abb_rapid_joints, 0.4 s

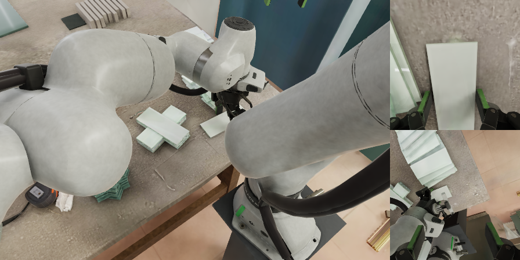R joints -13 -25 -30 -134 -5 107 -11, 299 -587 322, 2 15 -99, -44 -89 -15, 91. L joints -57 62 -19 -63 20 123 18, 273 -413 7, 0 0 -100, -100 7 0, 70. Camera -122 -1 710, 48 -35 -80, -59 -81 1
T_ROB_R: MoveAbsJ [-13.4,-24.8,-30.2,-133.9,-4.6,107.3,-11.3], vmax, fine, tool0;
T_ROB_R: g_MoveTo 90.8;
T_ROB_L: MoveAbsJ [-57.1,62.4,-19.0,-63.4,19.9,123.2,18.5], vmax, fine, tool0;
T_ROB_L: g_MoveTo 70.2;

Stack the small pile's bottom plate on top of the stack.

T_ROB_L: MoveAbsJ [-57.3,62.4,-18.9,-63.3,19.9,122.5,18.1], vmax, fine, tool0;
T_ROB_L: g_MoveTo 29.7;
